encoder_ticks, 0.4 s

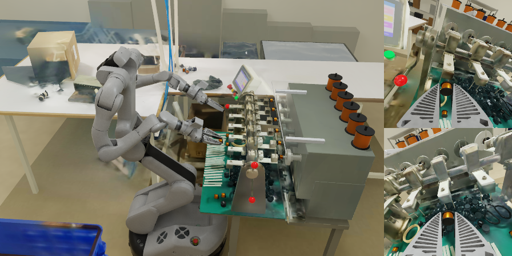R joints -105 -10 -23 -144 39 -44 -45, 507 -48 235, 88 15 -45, 0 -95 -31, 28. L joints 119 29 -23 -142 -68 42 22, 507 281 243, 88 -15 -45, 0 -95 31, 28. Camera 515 -1549 1341, -9 82 -56, 99 11 0
852,1935,1787,415,2491,1547,1538,28,3404,2383,1788,431,1276,2527,2296,28

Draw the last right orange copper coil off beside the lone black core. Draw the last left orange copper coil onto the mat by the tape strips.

789,1855,1873,422,2490,1593,1620,17,3419,2385,1870,471,1405,2457,2262,17
